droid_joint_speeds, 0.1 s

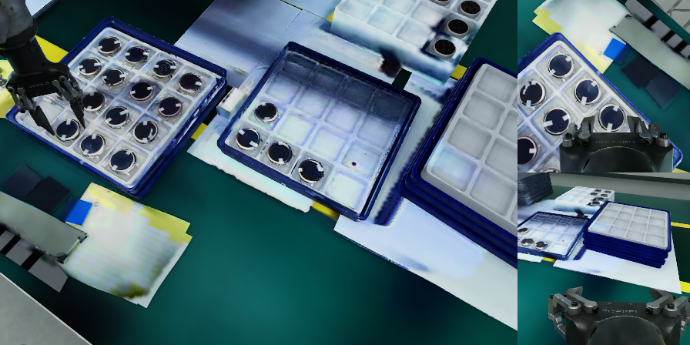R joints -121 72 72 135 19 -32 -37, 297 -350 165, 78 19 -60, 26 -97 3, 102. L joints 138 19 -65 -97 -5 -23 57, 332 370 58, -18 -20 -96, -74 67 0, 52. Camera 198 -114 650, 37 23 -90, 54 -84 0

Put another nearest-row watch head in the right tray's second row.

[0.00, 0.00, 0.00, 0.00, 0.00, 0.00, 0.00, 0.00, 0.00, 0.00, 0.00, 0.00, 0.00, 0.00, -0.01, 0.51]
